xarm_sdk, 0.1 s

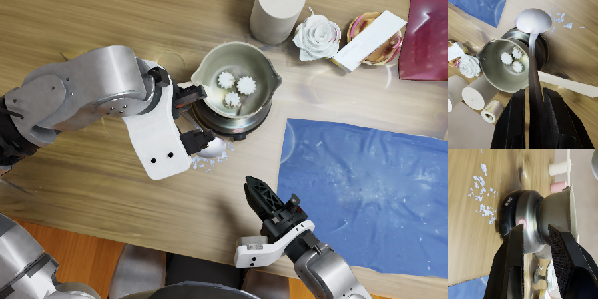R 205 -33 107, 61 71 -35, 45 5 89, 19. L 267 84 252, 14 -31 -94, -46 82 -34, 13. Camera 141 33 870, 14 -2 -99, 21 -98 5
right.set_servo_cartesian([205.2, -33.3, 106.9, 111.3, -16.6, 133.3])
right.set_gripper_position(193)
left.set_servo_cartesian([266.7, 84.2, 251.6, -160.2, -1.5, -151.0])
left.set_gripper_position(139)

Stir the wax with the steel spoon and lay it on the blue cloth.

right.set_servo_cartesian([211.3, -17.8, 109.4, 107.2, -15.7, 133.8])
right.set_gripper_position(195)
left.set_servo_cartesian([279.8, 76.7, 257.4, -161.6, 4.7, -154.7])
left.set_gripper_position(0)
